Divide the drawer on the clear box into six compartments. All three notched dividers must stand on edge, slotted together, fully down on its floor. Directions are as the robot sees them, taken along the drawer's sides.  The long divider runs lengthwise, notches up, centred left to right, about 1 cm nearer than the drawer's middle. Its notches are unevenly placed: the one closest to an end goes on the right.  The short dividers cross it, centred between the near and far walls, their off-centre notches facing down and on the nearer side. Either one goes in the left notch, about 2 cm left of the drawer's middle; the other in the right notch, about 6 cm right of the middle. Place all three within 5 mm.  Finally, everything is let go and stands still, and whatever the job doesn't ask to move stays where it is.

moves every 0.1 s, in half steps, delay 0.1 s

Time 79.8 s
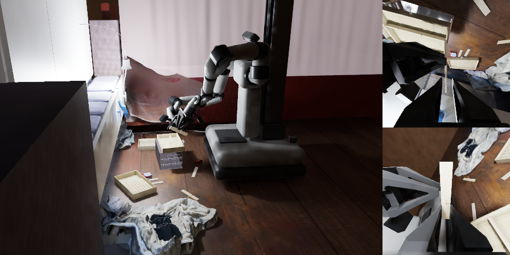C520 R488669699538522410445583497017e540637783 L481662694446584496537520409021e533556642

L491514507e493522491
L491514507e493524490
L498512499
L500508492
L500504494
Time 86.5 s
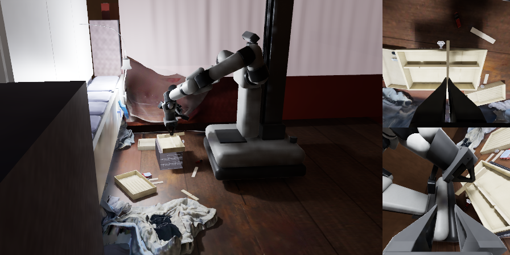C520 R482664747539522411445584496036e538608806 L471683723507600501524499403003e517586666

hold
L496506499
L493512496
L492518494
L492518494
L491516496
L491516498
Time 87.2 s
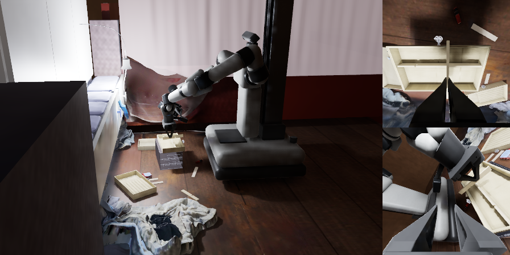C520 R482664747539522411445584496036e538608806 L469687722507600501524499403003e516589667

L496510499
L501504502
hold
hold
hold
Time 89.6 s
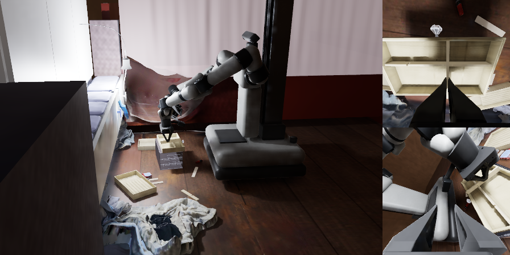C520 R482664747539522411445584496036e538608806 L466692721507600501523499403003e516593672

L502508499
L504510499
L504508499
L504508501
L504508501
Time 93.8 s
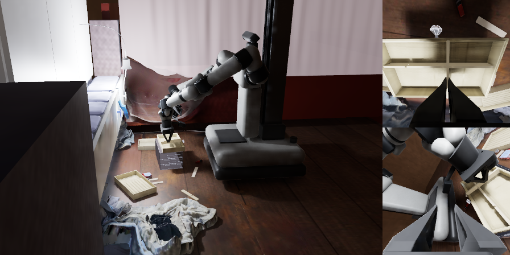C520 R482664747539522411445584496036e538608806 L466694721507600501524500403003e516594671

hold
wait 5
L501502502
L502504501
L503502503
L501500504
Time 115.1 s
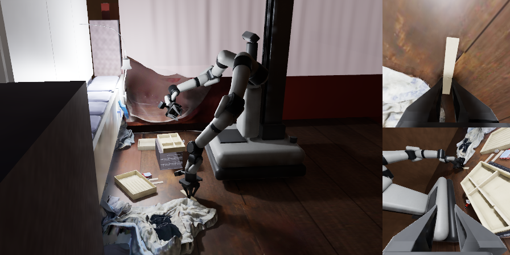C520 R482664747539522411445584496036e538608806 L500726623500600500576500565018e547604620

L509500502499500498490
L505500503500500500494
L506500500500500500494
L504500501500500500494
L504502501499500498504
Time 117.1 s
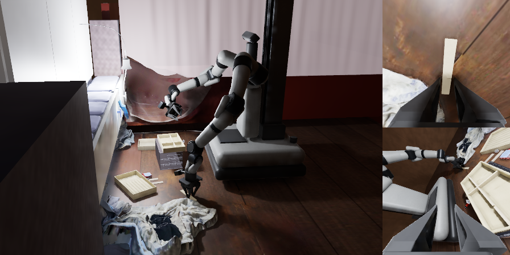C520 R482664747539522411445584496036e538608806 L500726624500600500576500565028e547604620

L512494492
L510494491
L507496494
L507496496
L506496498
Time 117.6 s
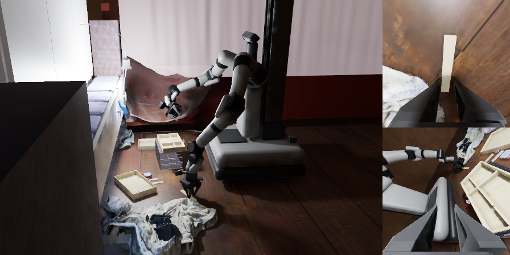C520 R482664747539522411445584496036e538608806 L501725623500600500576500565028e547603619

L506498498
L506498498
L506498498
L506498498
L506498498
L506498498
L506498498
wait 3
L499500496500508500508
L498500492500518500508
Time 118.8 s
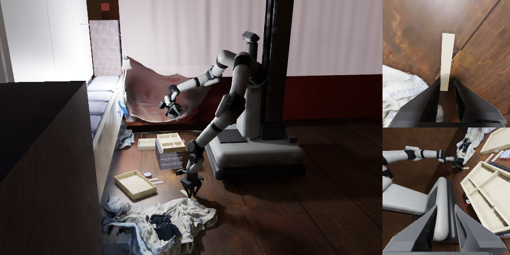C520 R482664747539522411445584496036e538608806 L502725623501600500577500564031e548603619

L496504495500514500505
L495504497
L497508497
L498510501
L498506501
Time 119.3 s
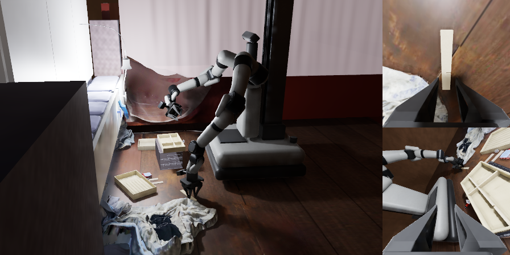C520 R482664747539522411445584496036e538608806 L502725621501600499581500559035e547603619

L500506506
L498504507
L499504504
L499504504
L499504504
L499504504
L499504504
L499502504
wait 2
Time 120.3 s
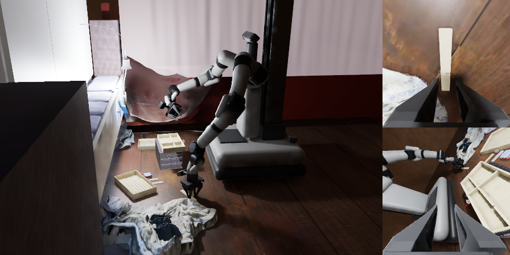C520 R482664747539522411445584496036e538608806 L502726622501600500581500559035e547603619

hold
L498502501
L498504501
L498504501500500500494
L498504501501500502494
L501504502501500502488
L504504505500500500488
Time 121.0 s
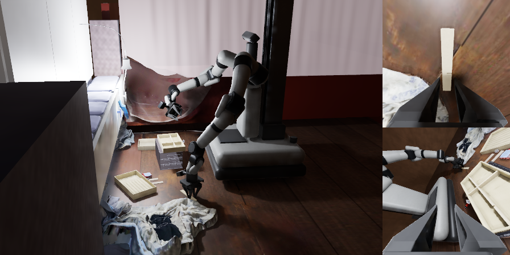C520 R482664747539522411445584496036e538608806 L501726622501600500581500559025e547603620

L503504503500500500488
L503504503500500500490
L504504505502500499490
L505504505502500499494
L505504505500500500494
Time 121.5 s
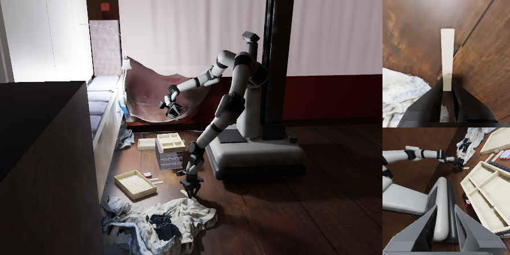C520 R482664747539522411445584496036e538608806 L501726622500600500581500559017e547603620

L505504505500500500494
L503502503500500500504
L504502501
L504504501
hold
L502502501
L503502503
L503504503
L502504501
L503502503
L503504503
L503502503
L503502503
L503496503
L502488501
L501480498
L500478500
L501484487
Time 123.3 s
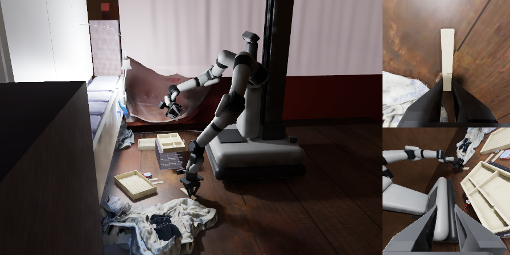C520 R482664747539522411445584496036e538608806 L501724623500600501582500558017e547602619

L501492489
L505498496
L505498496
L501498496
L501498496
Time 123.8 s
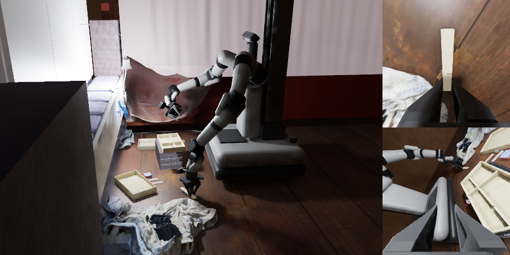C520 R482664747539522411445584496036e538608806 L501723623500600500581499558017e548601619

L501498496
L501498496
L501498496
L501498496
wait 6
L499486498
L498472499
L493454498
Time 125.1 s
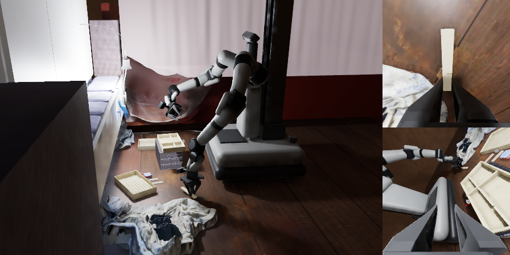C520 R482664747539522411445584496036e538608806 L502721623500600500581500558017e549598618

L492442500499504502500
Re492482500 L486426516494514510500
Re491480498 L479416529490520517500
R495496504 L469410546488528524500
R492496502 L465408551485534529500
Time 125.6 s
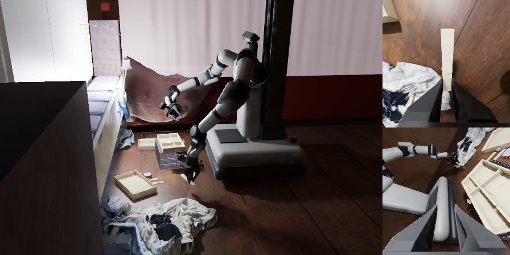C520 R482664746540521411446584496036e537606806 L498700631487599494589514543017e552585615

R496498501 L466408555483536530500
L466410555483534530500
R495490474505494505494 L464408558486534531500
R492480448512486507494e473476485 L464408558486536531500
R486462413520476511488e452468470 L464408558484536531500
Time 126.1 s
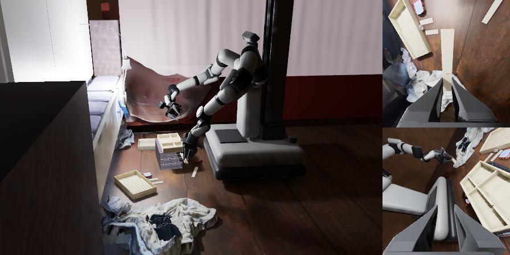C520 R482663742544528415444583499029e532604802 L491678646460591489590541511017e554573616

R480448383523472516492 L464408558484534531500
R479442371522468519500 L466408564485536529500e506468507
R481444372523468516500 L466408565485536529500e505468509
R485448373525470514500 L469412567485534529500
R485446373523468514500e427446394 L471414560485534529500
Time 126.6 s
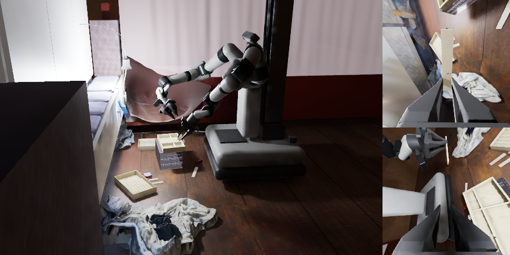C520 R478652715557550435435576502023e519596788 L484658658437578492577561481017e556565617

R484446376523468514500e433432378 L472426558490530524500
R484442376523468514500 L478444541492522517500
R494450375521470515500 L490476524496512507500
R506464380520472513500 L496494516499506502500
R520492422512484505500e492460411 L498502509
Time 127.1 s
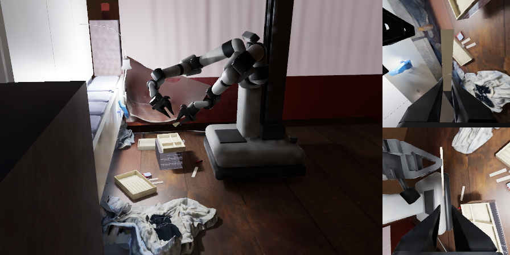C520 R477642684564568464427568499023e507584761 L480646666427568498565568467017e556559620

R527512461502494501500e500478465 L500502508
R507514494 L500502506
R495508505 L502502506
L502502506
L500502506
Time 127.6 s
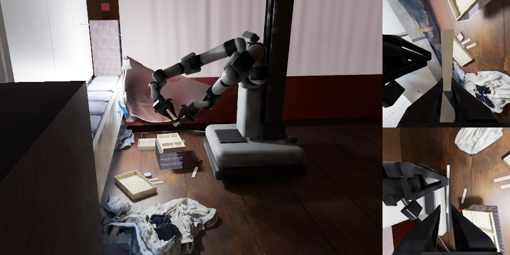C520 R479643681564568465427568498023e507581752 L480646666427569498565568467017e556559620

L500502506
L500502506
L500502506
L498500507
L498500507
L500502506
L500502506
L500502506
L498500507
R505508495 L498500507
R511516487 L499500504
R514520484 L499502504
R517520485e501500481 L499500504
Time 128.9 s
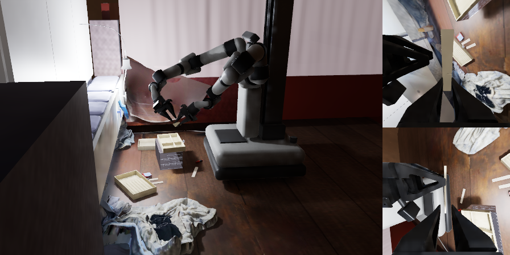C520 R479646680563569464426567499023e507581752 L480646667427568498565568466017e556559620

R517516485e501494483
R509510489 L499502504
R504504491 L499502504
R510506491 L499502504
R509504493 L499500504
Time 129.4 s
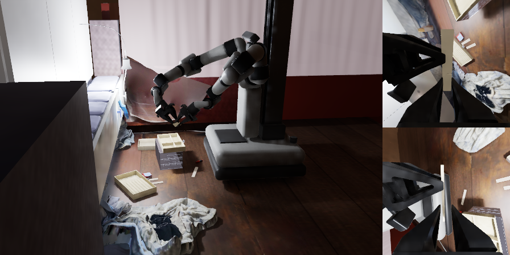C520 R482650678563569465426567499023e507582751 L480646667427568498565568466017e555559620

R507502494 L499500504
R503500497
R503500497
R503500497
R503498495
R503498497e500496492
R503500497
hold
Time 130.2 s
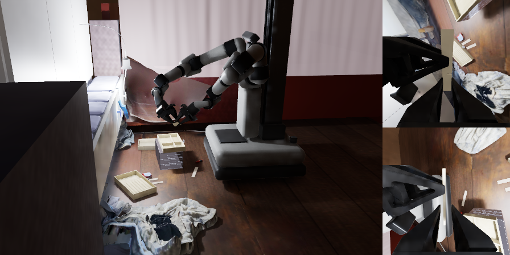C520 R484650678564568465427568499023e507582751 L480646667427568498565568466017e555559620

R497498497
R497498497
R499496496
R499496498
R499496498
R499496498
hold
R501494498500498500494
R506492498500496500494
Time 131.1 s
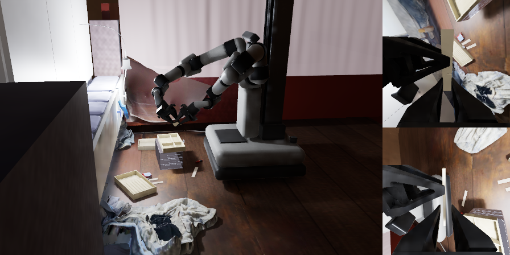C520 R483650678564568465427568499020e507582751 L480646667427568498565568466017e555559620

R504494499500498500493
hold
R503498497
R503496497
R504496499
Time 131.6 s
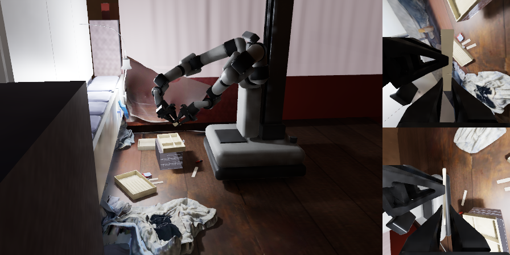C520 R483650678564569465426568499014e507582751 L480646667427568498565568466017e555559620

R502496499
R503496497
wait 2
R504496499
R506494498
R504494499500498500495
R502498499500500500495
R500500500500500500493
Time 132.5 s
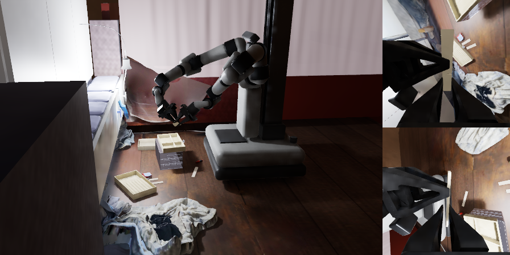C520 R484649677564569465426567498007e507581751 L480646667427568498564568466017e555559620

R502500499500500500494
R504498499499500498495
R504498499
R504498499
R504498499
R504498499499500498504
R504498499
R504498499
R504498499
R504498499
R504498499
R504498499
R503498497
R503498497
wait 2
R503498497
hold
L499500498500500500522
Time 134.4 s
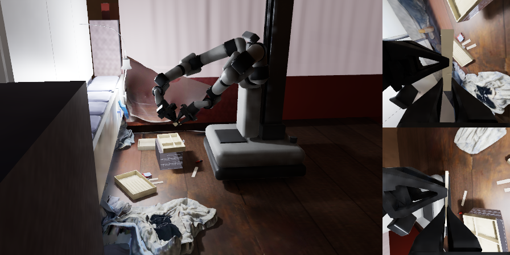C520 R484649677563569465426567498002e507581751 L480646668427568499564568466017e555559620

L499500498500500500522
L500500500500500500514
R495504504
R495504504
R496502501
L513490501
L523480500
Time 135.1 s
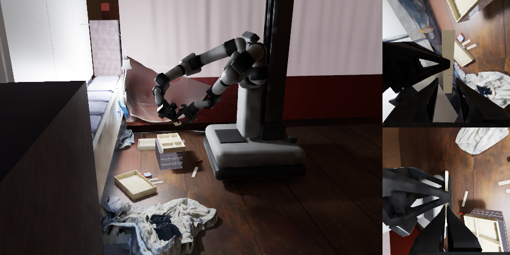C520 R485648677564568465426568498002e507581751 L481645668427568499564568466037e559557620

L539464497
L544454486
R486492518499492504500 L532462452
R472484535496484507500 L517476420
R471496554492468517500 L505488415
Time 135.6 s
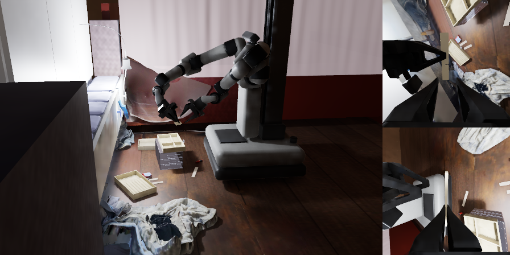C520 R484647678566568468426567491002e507580752 L490639663428569502564568465037e570551619

R476518571489458522500e507476533 L498490432
R486528575489452522500e509480539 L498494471
R488524568488452522500 L501498489
R485520566488452524500 L500500494
R486522568488452524500 L501502496
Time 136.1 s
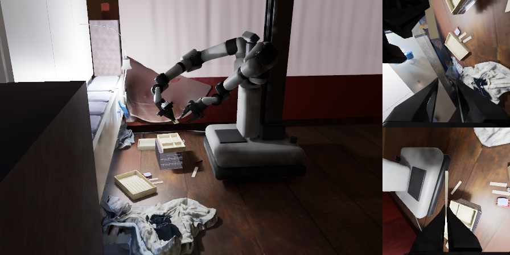C520 R479652695560579486426548452002e509577761 L490637655427568500564569466037e579550618

R488528570489452522500 L501502496e508510492
R490528569488452522500e511486532 L501502496e508510492
R490528567488452522500e512484530 L503504495
R485528566488454522500
R478520562484454525500
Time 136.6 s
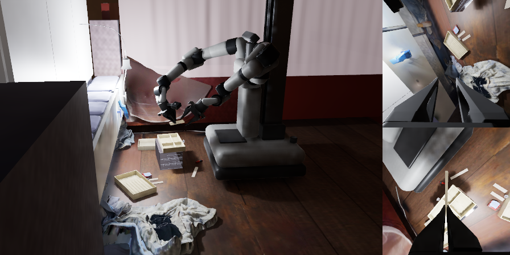C520 R476660714544590504452527416002e512575770 L490638653427569499565568465037e580550618

R487526564486454523500
R489526563486454523500
R494532566487452520500
R494530566487452520500
R492528562485452521500
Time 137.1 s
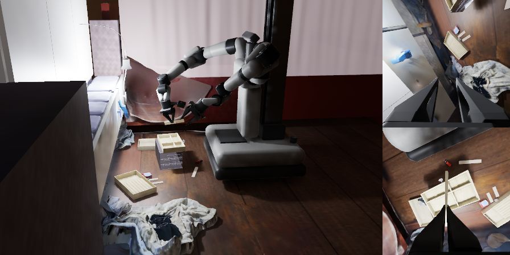C520 R473665729523597507486511402002e515575778 L490638653427569499565568465037e580551618

R492528562485452521500
R495530564487454520500
R494542547488464516500
R497556534490474509500
R499562513494486502500
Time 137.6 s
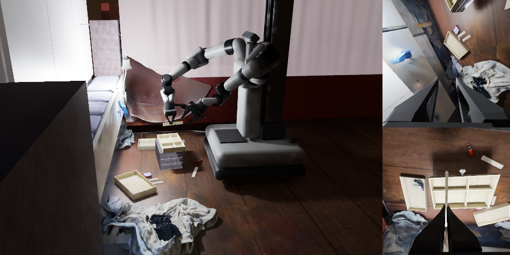C520 R469675743504600504522503403002e518578785 L490638653427569499565568465037e580551617

R497556497
R490536493 Le507508494
R493520490 Le507508494
R498508492 L503504497
R499504496 L503504495
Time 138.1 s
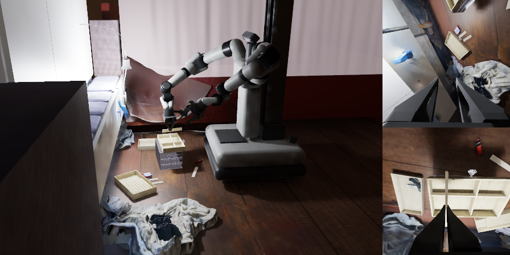C520 R468683743504600503524502403002e516585784 L490637653427568499564568465037e581552617

R501502496 L501504498
R501500496
R501500498 L501502498
R501500498
R501500498
R501500496
R501500496
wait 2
R497506497
R493514496
R493518496
R494518493
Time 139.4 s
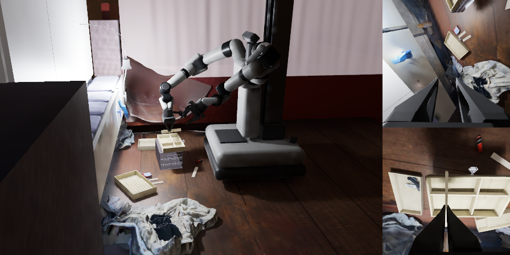C520 R467685743505600503524501403002e515587782 L490638653427568499564568465037e581552617

R492516494499500498500
R490516494
R497510497
R501504498
hold
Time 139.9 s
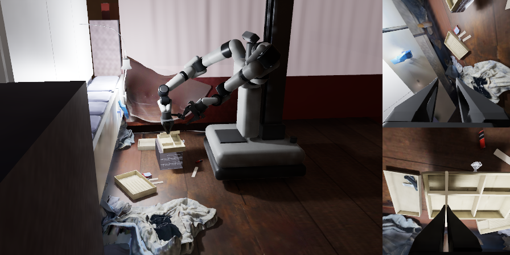C520 R465688742505600503524501403002e514589780 L490638653427568499564568465037e581552617

hold
R499504498
R497506497
R495508497
R497510497
R497510497
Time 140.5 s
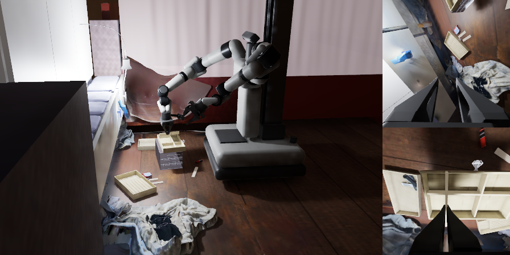C520 R464689742505600503524501403002e514590779 L490638653427568499564568465037e581552617

R497510497
R495508497
R495508497
R498508499
R498510499
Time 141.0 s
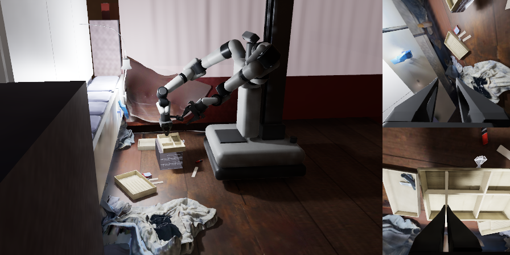C520 R463691741505600503524501403002e513592778 L490638653427568499564568465037e581552617

R499506498
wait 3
R500502500
R500504500
R501506498
R502506499
